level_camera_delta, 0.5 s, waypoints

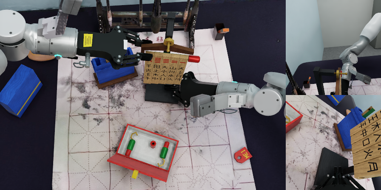R 67 776 375, -85 42 32, -3 -64 77, 0. L 6 567 358, 97 24 3, 3 -1 -100, 23. Camera 808, 0 91 41, 100 0 0

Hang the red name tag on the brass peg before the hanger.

R560480490510476481551 L465490495501499500503
